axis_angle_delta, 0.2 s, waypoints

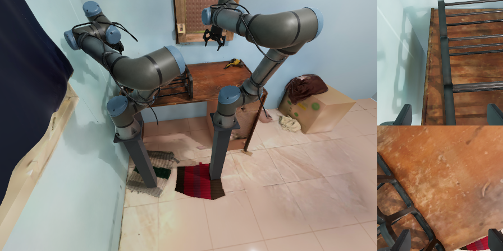R 413 -295 1098, 21 14 -97, -48 -85 -23, 88. L 358 353 1129, 49 7 -87, 6 -100 -5, 87. Camera -734 -11 1555, 69 -6 -72, -12 -99 -3

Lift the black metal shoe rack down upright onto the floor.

right position: 2.9 5.4 -7.4; rotation: 0.44 0.49 -0.76 26.1
left position: -0.6 -1.8 -5.3; rotation: 0.68 -0.37 0.63 0.6
